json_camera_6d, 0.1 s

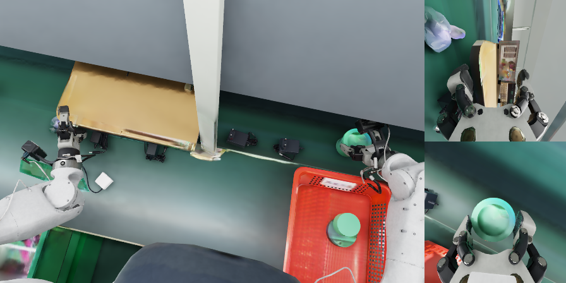R 441 0 988, -19 -40 90, 95 -29 8, 92. L -415 -72 943, -14 -90 42, 4 -43 -90, 95. Camera 1004, 0 -26 -97
{"right": {"position": [0.441, 0.000, 0.988], "rotation": [-0.228, -0.872, -0.432, 0.955, -0.288, 0.076], "gripper": 0.092}, "left": {"position": [-0.415, -0.072, 0.943], "rotation": [-0.989, 0.112, -0.098, 0.040, -0.431, -0.901], "gripper": 0.095}}

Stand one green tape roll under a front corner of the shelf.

{"right": {"position": [0.439, -0.001, 0.977], "rotation": [-0.228, -0.874, -0.429, 0.955, -0.287, 0.077], "gripper": 0.070}, "left": {"position": [-0.413, -0.085, 0.930], "rotation": [-0.990, 0.115, -0.084, 0.032, -0.393, -0.919], "gripper": 0.090}}
